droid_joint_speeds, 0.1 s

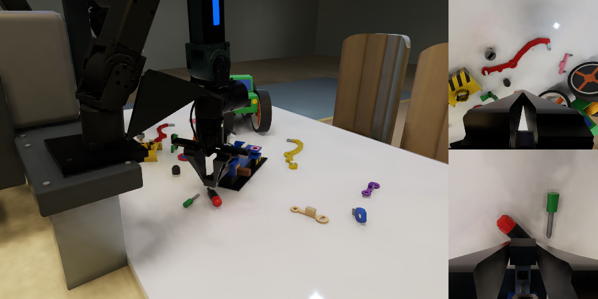R joints 10 116 32 -4 1 -19, 217 -213 54, 1 2 -100, -48 88 1, 26. L joints 9 65 29 -28 5 68, 248 276 221, 41 0 -91, 80 47 36, 0. Camera -146 -737 383, 56 74 -37, 79 -61 0

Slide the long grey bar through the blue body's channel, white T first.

[0.00, 0.00, 0.00, 0.00, -0.02, 0.00, 0.54, 0.00, 0.00, 0.00, 0.00, 0.00, 0.00, 1.00]
